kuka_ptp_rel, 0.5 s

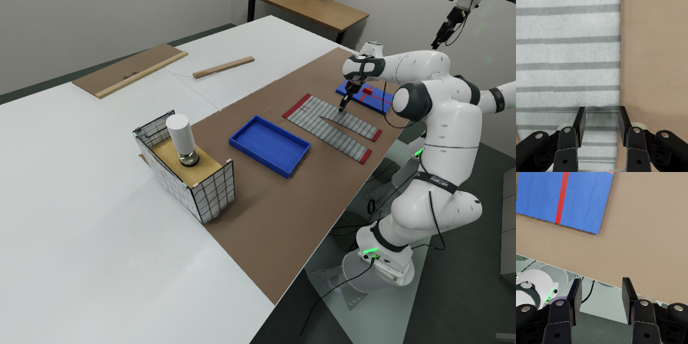R joints -17 -35 -10 -125 -6 90 -45, 311 -571 328, 0 0 -100, 34 -94 0, 40. L joints -42 40 -9 -79 5 116 -54, 499 -138 25, -2 1 -100, 8 -100 -1, 40. Camera 264 981 717, 32 -49 -81, -74 -66 11

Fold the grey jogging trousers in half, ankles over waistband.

L: PTP_REL {A1 0.22, A2 0.19, A3 -0.19, A4 -0.11, A5 -0.26, A6 0.28, A7 0.39}
L: GRIP(0.1)
